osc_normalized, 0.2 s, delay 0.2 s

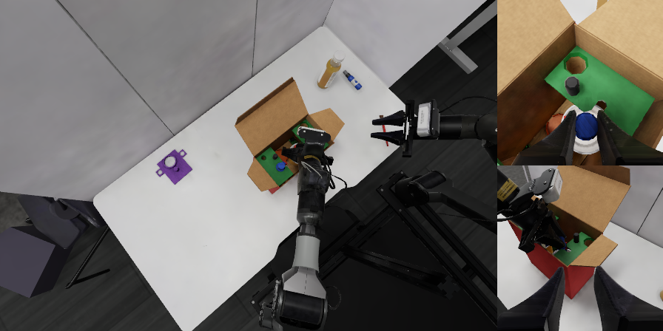R 244 -209 328, 65 58 -49, 67 -75 1, 29. L 331 -71 207, 38 -47 -80, -77 -64 0, 19. Camera 280 197 948, 15 -13 -98, -62 -78 1

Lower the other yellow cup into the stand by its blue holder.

[0.000, 0.000, 0.000, 0.000, 0.000, 0.000, 0.44, 0.002, -0.006, 0.004, -0.005, -0.009, 0.006, 0.31]
